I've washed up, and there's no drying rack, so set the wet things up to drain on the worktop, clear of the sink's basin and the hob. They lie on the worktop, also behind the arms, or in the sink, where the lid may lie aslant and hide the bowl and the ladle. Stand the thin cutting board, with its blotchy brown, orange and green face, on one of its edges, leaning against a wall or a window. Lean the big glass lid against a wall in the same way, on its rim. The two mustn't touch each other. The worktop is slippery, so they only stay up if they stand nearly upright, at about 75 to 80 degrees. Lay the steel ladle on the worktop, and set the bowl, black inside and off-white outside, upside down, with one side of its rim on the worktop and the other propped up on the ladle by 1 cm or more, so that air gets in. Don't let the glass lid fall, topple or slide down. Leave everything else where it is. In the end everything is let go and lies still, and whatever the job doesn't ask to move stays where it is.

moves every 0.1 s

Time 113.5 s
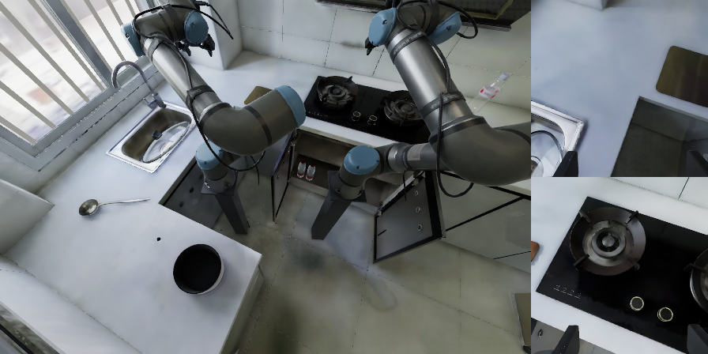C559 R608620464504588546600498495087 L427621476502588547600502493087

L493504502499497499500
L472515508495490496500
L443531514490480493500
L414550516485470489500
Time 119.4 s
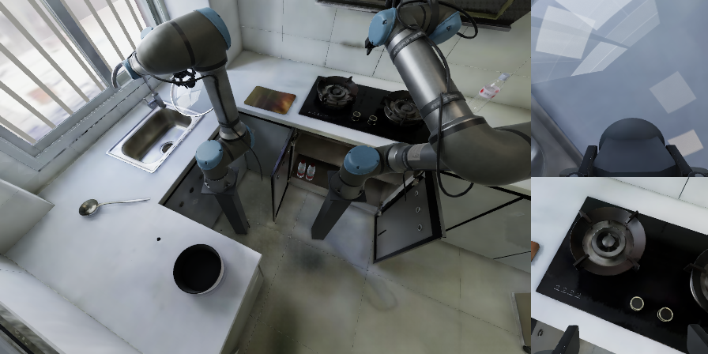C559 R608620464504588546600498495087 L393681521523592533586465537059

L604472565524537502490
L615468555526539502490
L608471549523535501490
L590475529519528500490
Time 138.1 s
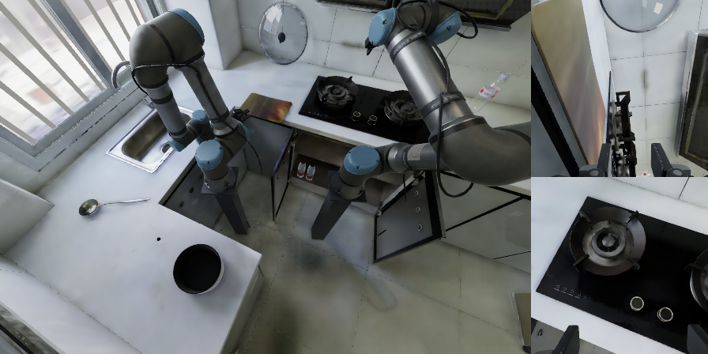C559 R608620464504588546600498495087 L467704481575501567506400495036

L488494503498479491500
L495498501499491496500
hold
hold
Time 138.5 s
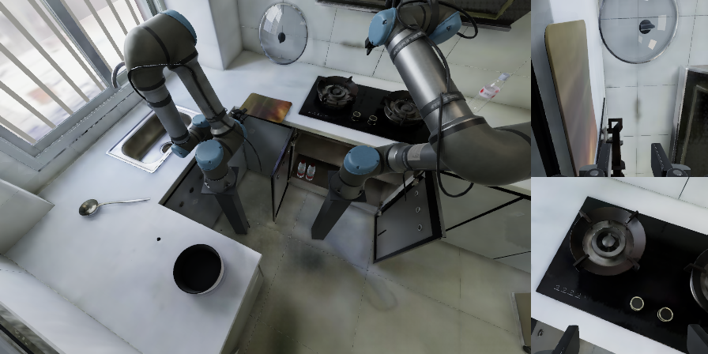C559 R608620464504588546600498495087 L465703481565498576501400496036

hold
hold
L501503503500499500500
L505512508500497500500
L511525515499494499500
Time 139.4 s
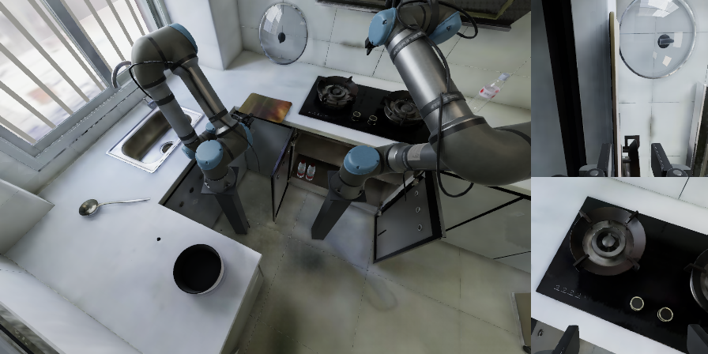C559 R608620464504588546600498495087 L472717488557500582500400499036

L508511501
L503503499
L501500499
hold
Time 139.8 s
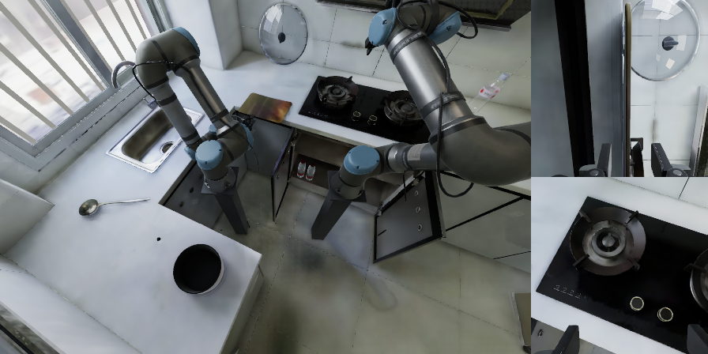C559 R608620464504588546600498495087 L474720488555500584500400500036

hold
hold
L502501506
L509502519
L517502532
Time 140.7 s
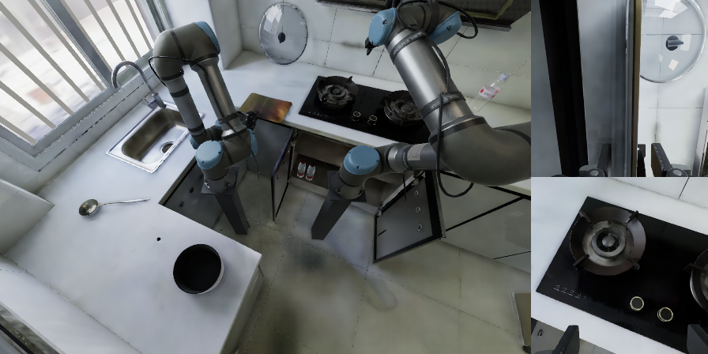C559 R608620464504588546600498495087 L479721498555500584500400500036

hold
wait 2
L500500501500500500463
L500500501500500500463
L500500500500500500466
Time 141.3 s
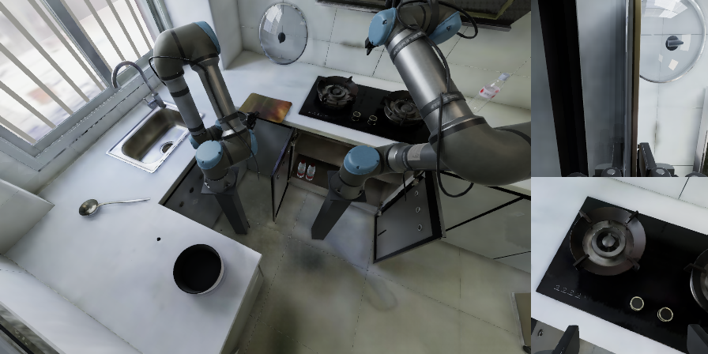C559 R608620464504588546600498495087 L479721498555500584500400500016

L500500500500500500483
L500500500500500500494
L500500500500500500494
L499493503502501501494
L495475511505501503494
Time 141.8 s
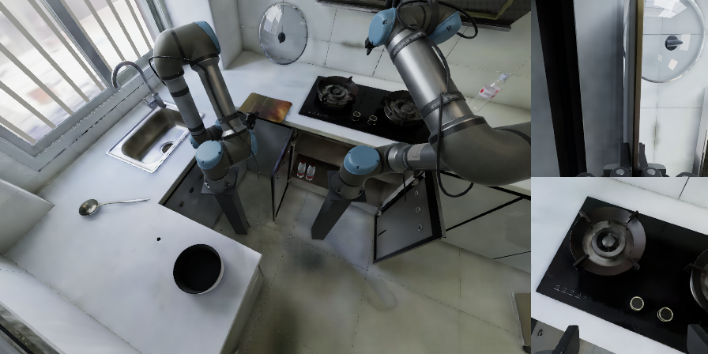C559 R608620464504588546600498495087 L479719499555500583500400499006

L492450519509503505494
L491430522512503506494
L495422518514504507494
L497429512512503506494
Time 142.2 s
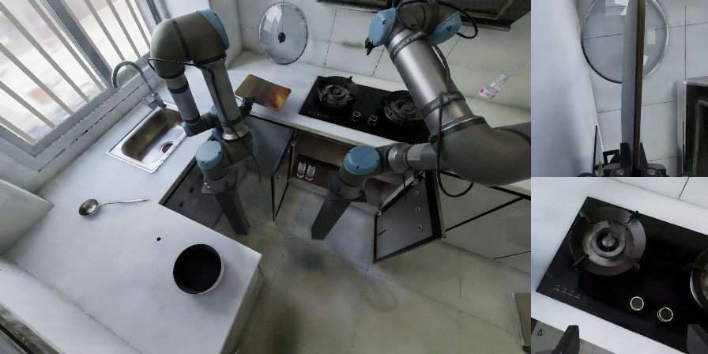C559 R608620464504588546600498495087 L476695505559492581507401485006

L500450506508503505494
L500477502503502502494
L500495500
hold
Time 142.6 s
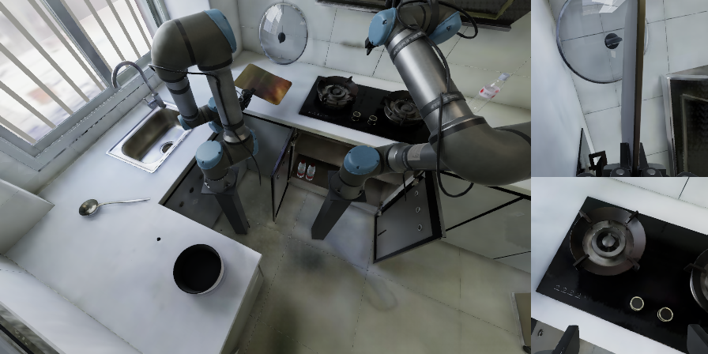C559 R608620464504588546600498495087 L477686506561490579510403480006

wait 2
L498500503501499501494
L494500511502499502494
L488499523503498505494
L481498535504498507494
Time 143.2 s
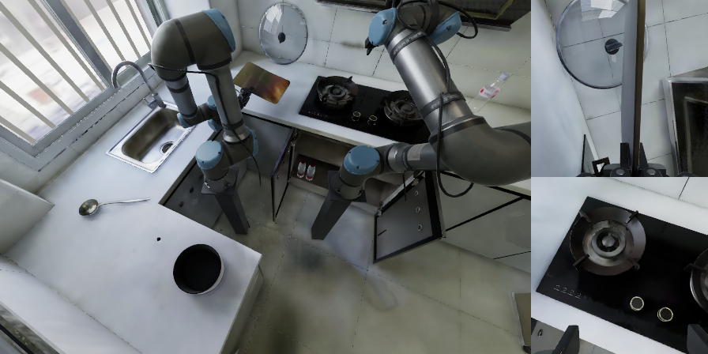C559 R608620464504588546600498495087 L474686511560490580514404477006

L476496545506496510494
L471496554507496511494
L468495562508495513494
L464495568508495515494
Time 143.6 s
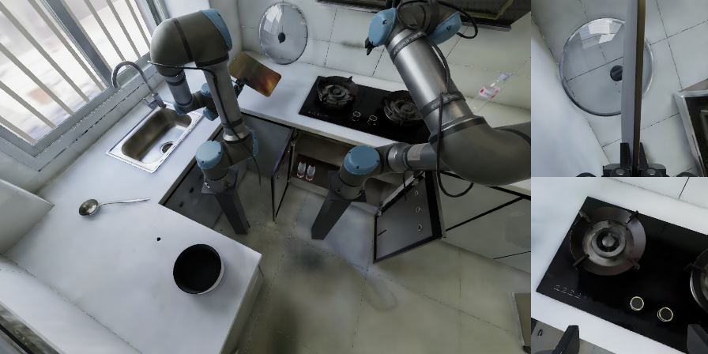C559 R608620464504588546600498495087 L463684532557491582529409470006

L463494573509494517494
L463493575509495519494
L464492577509495520494
L465492576508495521494
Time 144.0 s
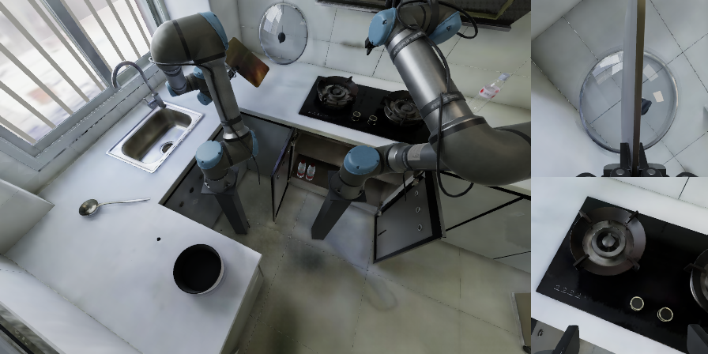C559 R608620464504588546600498495087 L449682559553495585552422463006

L466492575508495522494
L469492571508495522494
L472492567507496522494
L476492562506497522494
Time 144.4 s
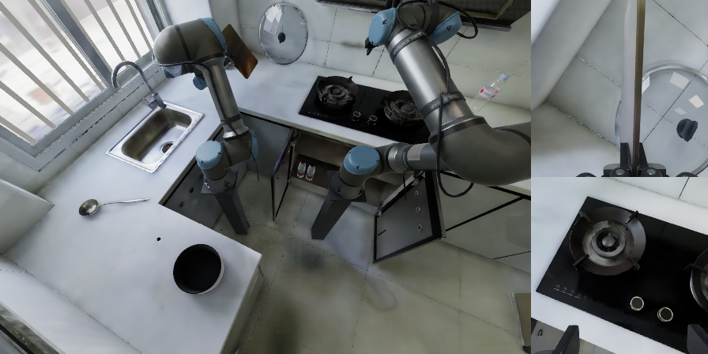C559 R608620464504588546600498495087 L438679585548501588573443461006

L478492557506498521494
L481493550505498520494
L484494543505498518494
L488495536504499517494
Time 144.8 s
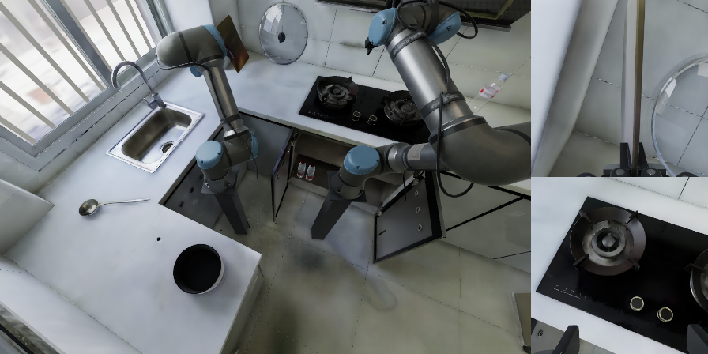C559 R608620464504588546600498495087 L431676603545507589585466460006

L491496529503499515494
L493497523502500512494
L495498517501500509494
L498499510501500505494
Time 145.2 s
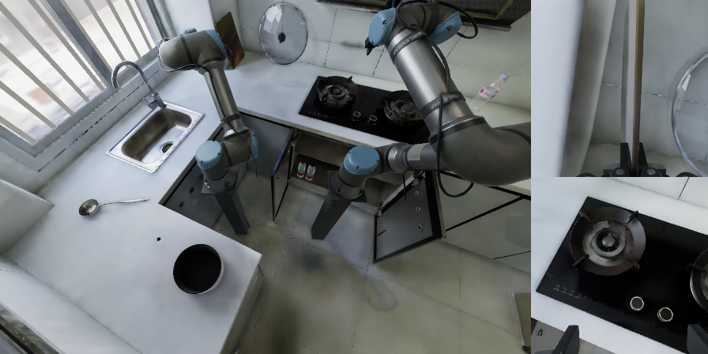C559 R608620464504588546600498495087 L428675610544511589589479459006

L500500504
hold
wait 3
L496505503
L486516507499502499494
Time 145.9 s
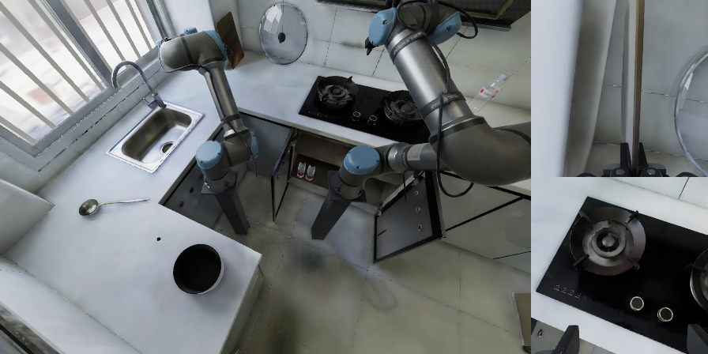C559 R608620464504588546600498495087 L428676612543511589589480459006

L481521509
L486514505
L496505501
hold
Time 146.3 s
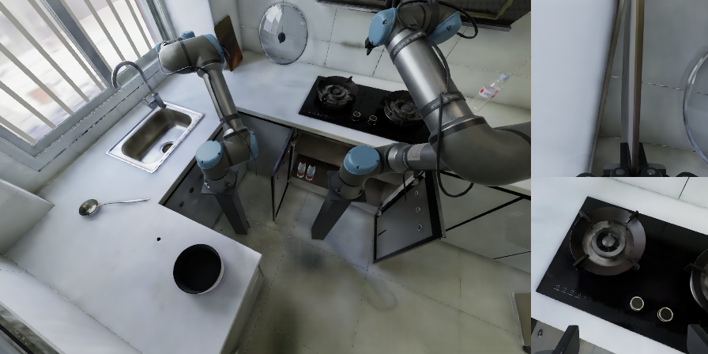C559 R608620464504588546600498495087 L424681613545512589588479458006

hold
hold
L499499500500500499517
L499499500500500499517
L499500499500500499517
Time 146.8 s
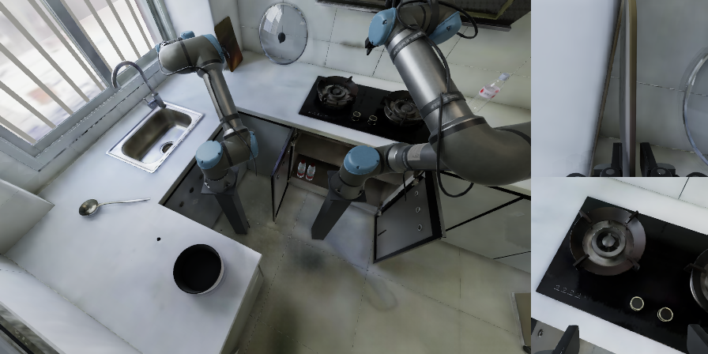C559 R608620464504588546600498495087 L424680613545511589588479458020

hold
hold
L500498500
L500498500
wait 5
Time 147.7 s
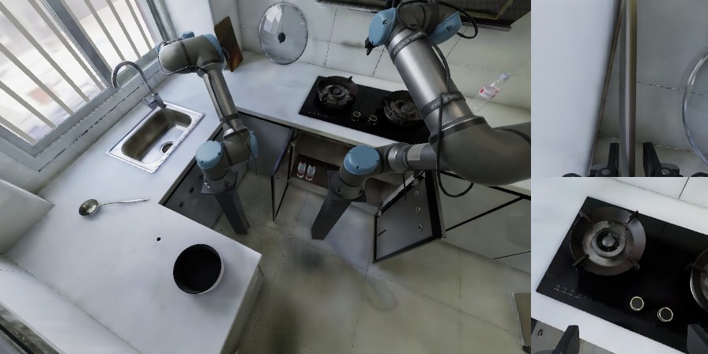C559 R608620464504588546600498495087 L424681613545511589588478458023

L487488484
L466467450
L460459435
L475474456
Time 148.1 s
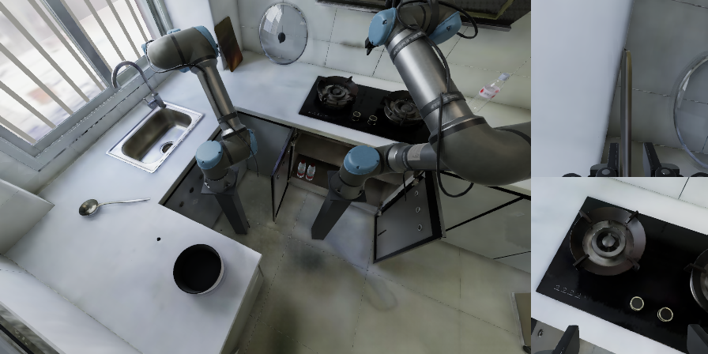C559 R608620464504588546600498495087 L413670598545511589588478458023

L494493487
L500502500
L500502500
L500502500
L500502500
hold
L500501500500500500540
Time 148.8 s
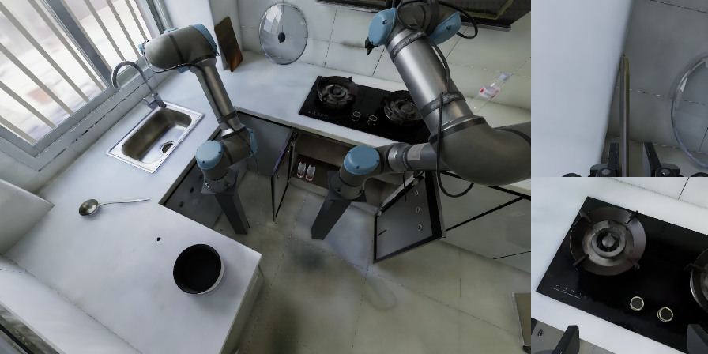C559 R608620464504588546600498495087 L413669596545511589588478458023

L500501500500500500540
L500501500500500500540
L500501500500500500540
L500501500500500500536
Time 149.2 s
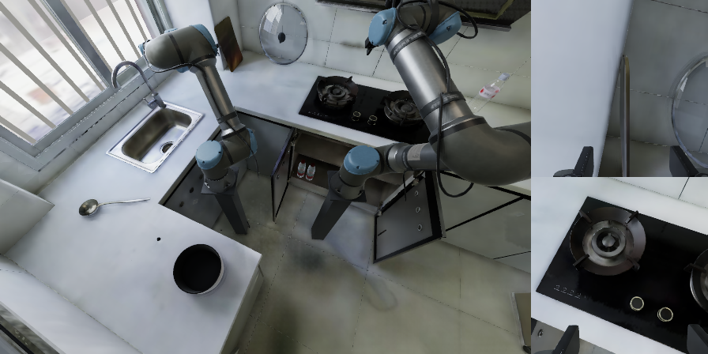C559 R608620464504588546600498495087 L413669596545511589588479458072

L500500500500500500522
L500500499500500500509
hold
hold
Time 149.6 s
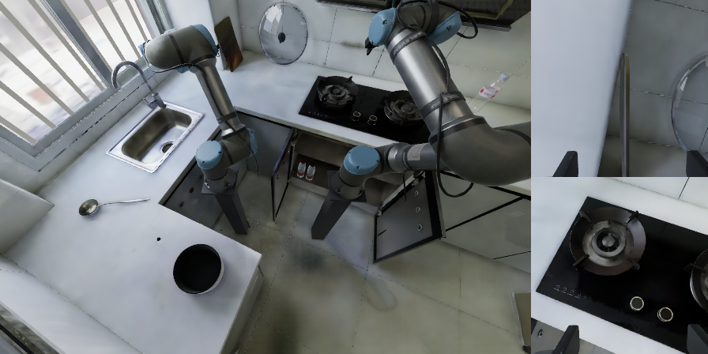C559 R608620464504588546600498495087 L413670596545511589588478458087

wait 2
R495501501499499500500
R482504503498497502500
R462509505495494503500
R442514504492491505500
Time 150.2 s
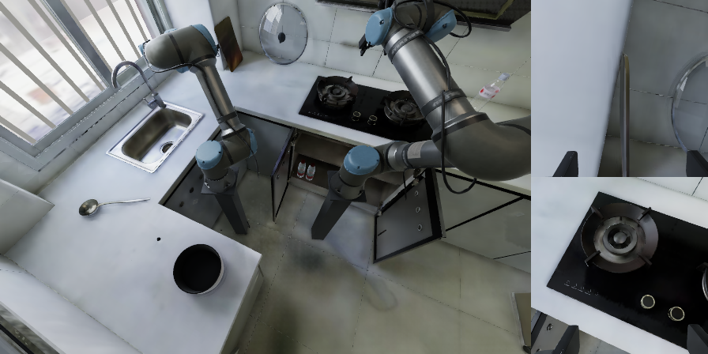C559 R600622465500590543600501500087 L413670596545511589588479458087

R424518501489488505500
R410520493487486505500
R399522483485484504500
R394523470483483502500
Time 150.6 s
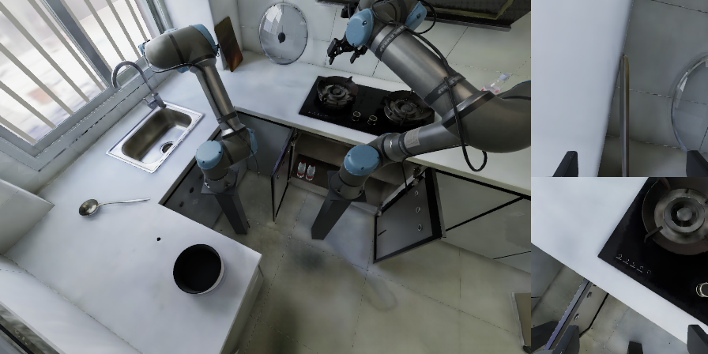C559 R567630461488596526598508517087 L413669596545511589588479458087

R393523456482483500500
R397522442481483497500
R405521430482484495500
R416520422483484493500
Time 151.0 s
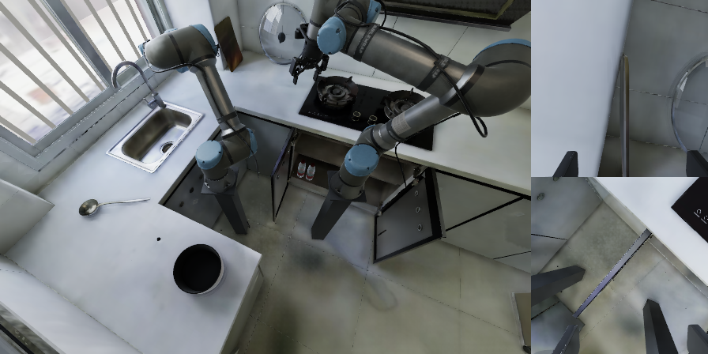C559 R530638440489599500593510536087 L413669596545511589588479458087

R429518416485485491500
R442515415486486489500
R456513419489488489500
R468511426492490489500
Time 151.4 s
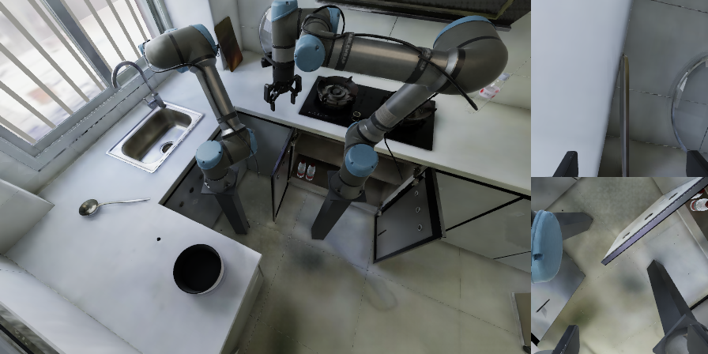C559 R510643410503599483587505550087 L413669596545511589588479458087

R478509438494492491500
R486505452496494493500
R493503471497496496500
R497501487499498498500
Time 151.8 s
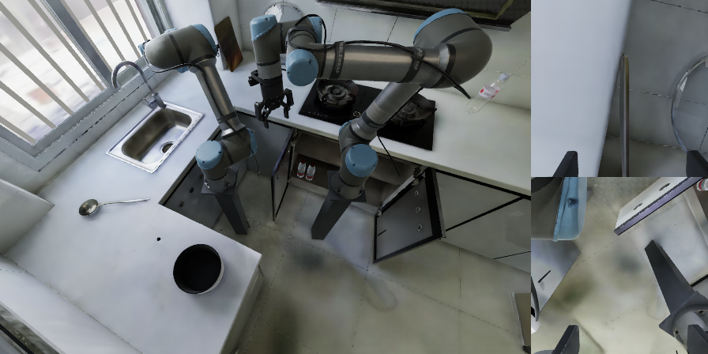C559 R505645394513597479583501556087 L413669596545511589588479458087

R499500497
hold
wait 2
R492502497501499500500
R469508487502495501500
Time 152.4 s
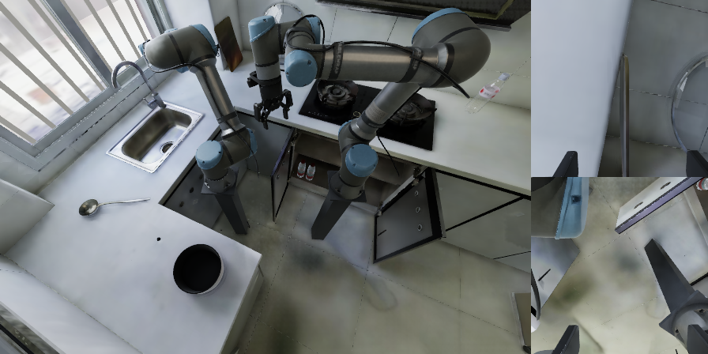C559 R503646393513597480582501557087 L413669596545511589588479458087

R438518469503490503500
R410529446504485505500
R395541420505482506500
R391552394506480508500
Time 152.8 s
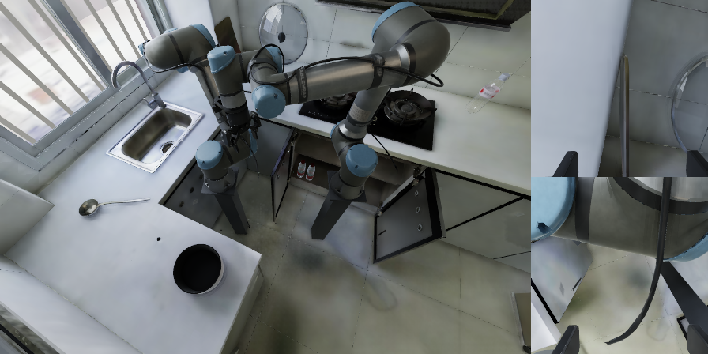C559 R471657371510599487570502571087 L413669596545511589588479458087

R432537425504487505500
R441542413503487506500
R444550394502486507500
R452545404502487506500
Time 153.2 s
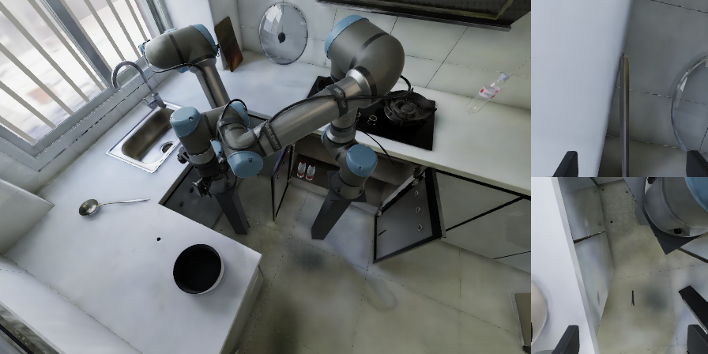C559 R447674335504600493555504583087 L413669596545511589588479458087

R468544408501489505500
R478545408501489505500
R479554389501487506500
R491535431501492504500
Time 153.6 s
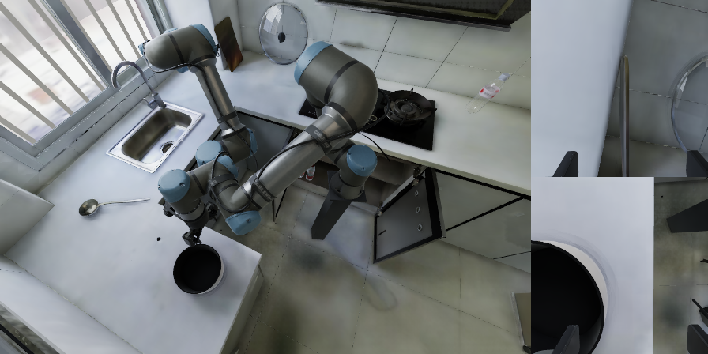C559 R439690302498600494543506590087 L413669596545511589588479458087

R497516469500496502500
R499504493
hold
hold
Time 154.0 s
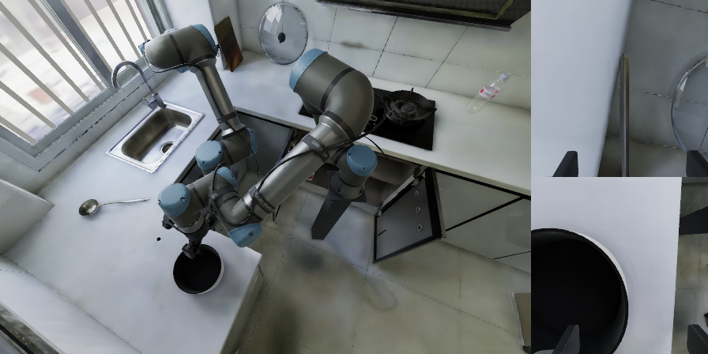C559 R438693297497600494541507591087 L413669596545511589588479458087

hold
R498519498
R495552494
R496566494
R499543496
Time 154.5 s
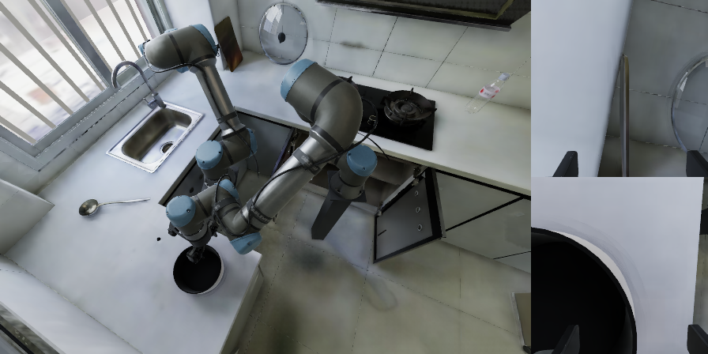C559 R437708296497600494541507591087 L413669596545511589588479458087

R501513499
hold
hold
hold
R500501500500500500460
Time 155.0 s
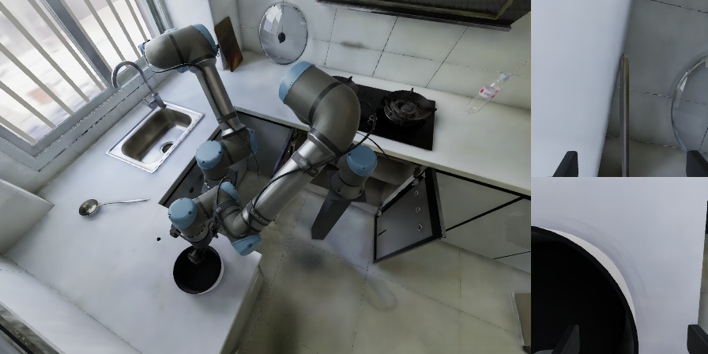C559 R437710295497600494541507591087 L413669596545511589588479458087

R500501500500500500460
R500501500500500500460
R500501500500500500460
R500501500500500500460
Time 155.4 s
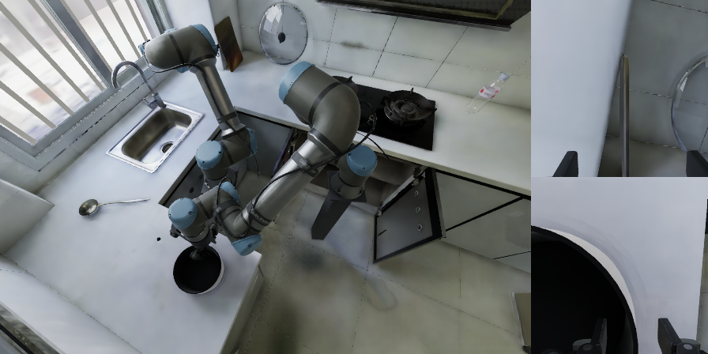C559 R437710296497600494541507591039 L413669596545511589588479458087

R500500500500500500460
R500500500500500500468
R500500500500500500483
R500500500500500500494
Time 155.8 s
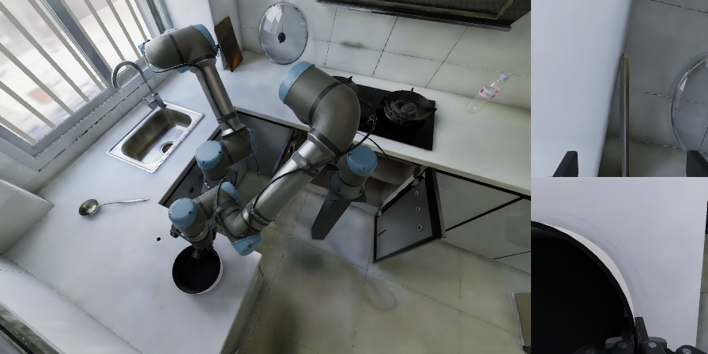C559 R437710296497600494541507591005 L413669596545511589588479458087

R499500500500500500495
R499500500500500500495
R495496500502501502495
R485485500506503509495
